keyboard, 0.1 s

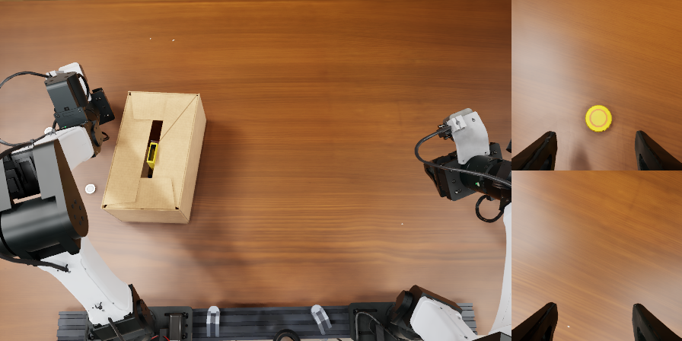R 334 730 244, -19 87 46, 93 1 37, 49. L -370 869 433, -27 70 66, 92 0 38, 51. Camera 908, 0 95 30, 100 0 0

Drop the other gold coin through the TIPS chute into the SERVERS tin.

L> a1 f7 w3
